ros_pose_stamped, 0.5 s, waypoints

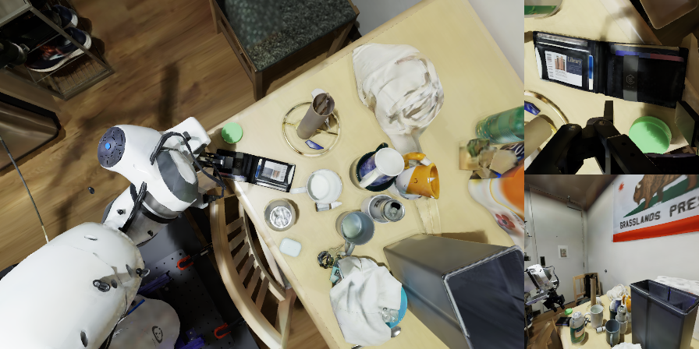R 372 286 101, 34 -19 -92, -70 60 -38, 55. Camera 431 164 938, 2 4 -100, 86 -51 0
pose: {position: {x: 0.3720, y: 0.2859, z: 0.1011}, orientation: {x: -0.418, y: 0.886, z: -0.160, w: 0.118}}
gripper: {position: 0.0546}

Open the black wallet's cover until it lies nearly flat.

pose: {position: {x: 0.3697, y: 0.2717, z: 0.1379}, orientation: {x: -0.421, y: 0.882, z: -0.173, w: 0.123}}
gripper: {position: 0.0845}
